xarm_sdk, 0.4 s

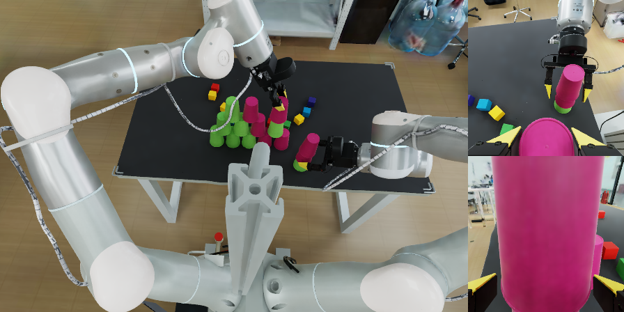R 447 -175 83, 24 90 -35, 97 -25 1, 84. L 521 -66 276, -13 -52 -84, -98 18 4, 45. Camera -90 49 962, 50 3 -86, 6 -100 0
right.set_servo_cartesian([446.8, -174.9, 83.1, 178.8, -69.2, 76.4])
right.set_gripper_position(845)
left.set_servo_cartesian([520.5, -65.8, 276.2, 177.5, -32.6, -99.3])
left.set_gripper_position(456)

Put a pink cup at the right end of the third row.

right.set_servo_cartesian([447.6, -175.4, 81.9, 179.4, -69.2, 75.9])
right.set_gripper_position(850)
left.set_servo_cartesian([538.8, -40.5, 265.1, 176.8, -33.1, -98.4])
left.set_gripper_position(401)
